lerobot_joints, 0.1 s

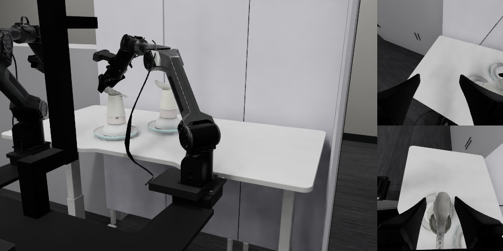R joints 55 134 -131 19 56 -44, 300 222 196, 11 65 -75, 99 0 14, 61. L joints 24 42 -37 0 39 0, 222 401 260, 70 32 -63, 40 -92 -2, 84. Camera -818 -645 426, 88 40 -27, 42 -91 1
{"right_j1.pos": 55.5, "right_j2.pos": 134.1, "right_j3.pos": -131.1, "right_j4.pos": 18.9, "right_j5.pos": 55.9, "right_j6.pos": -44.3, "right_grip.pos": 61, "left_j1.pos": 23.6, "left_j2.pos": 42.3, "left_j3.pos": -37.1, "left_j4.pos": 0.1, "left_j5.pos": 38.6, "left_j6.pos": -0.1, "left_grip.pos": 84}

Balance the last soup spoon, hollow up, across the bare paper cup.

{"right_j1.pos": 55.4, "right_j2.pos": 134.2, "right_j3.pos": -133.0, "right_j4.pos": 18.2, "right_j5.pos": 57.7, "right_j6.pos": -43.2, "right_grip.pos": 62, "left_j1.pos": 23.6, "left_j2.pos": 42.3, "left_j3.pos": -37.1, "left_j4.pos": 0.1, "left_j5.pos": 38.6, "left_j6.pos": -0.1, "left_grip.pos": 85}
